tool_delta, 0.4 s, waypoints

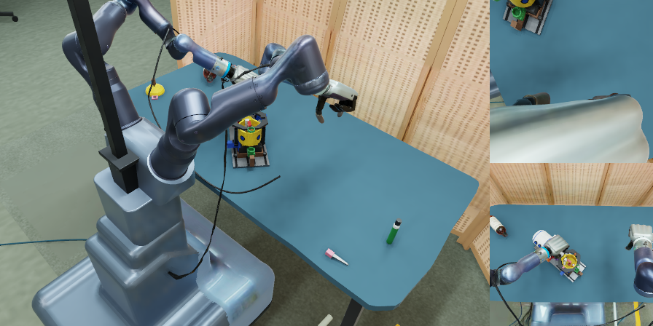R 269 707 948, -8 98 16, 88 -1 48, 55, tips -13 84 129, -27 129 150, -30 77 98, -43 78 81, -58 81 72. L 22 816 1150, 3 97 -26, 99 0 11, 17, tips -3 93 113, 16 109 145, 17 78 90, 32 83 76, 51 85 69. Camera 994, 1 69 72, 100 -1 0

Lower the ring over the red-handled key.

R500500500500500500505t500500500i500499500r500500500 L502501500499501501483t500500500i500500500
